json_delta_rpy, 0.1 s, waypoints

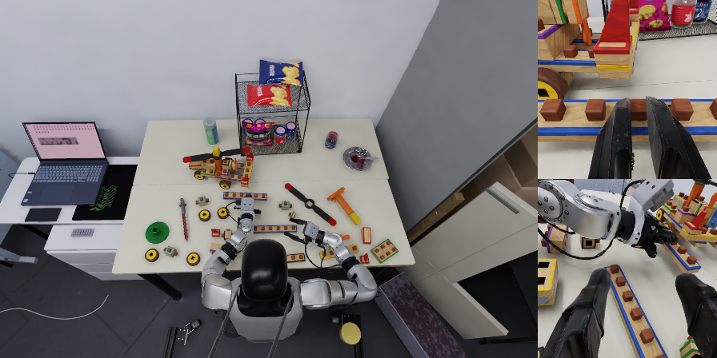R 272 -96 127, 39 91 -17, 91 -35 20, 44. L 439 73 70, 98 -2 -18, -2 -100 -4, 11. Camera -157 8 1169, 53 -2 -85, -1 -100 2

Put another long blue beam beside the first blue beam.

{"right": {"position": {"x": 0.1, "y": -0.2, "z": -0.1}, "rotation": {"roll": 0.5, "pitch": 0.1, "yaw": -0.2}, "grip": 0.55}, "left": {"position": {"x": -35.8, "y": -20.0, "z": 31.4}, "rotation": {"roll": 6.1, "pitch": -5.9, "yaw": -5.0}, "grip": 0.00}}
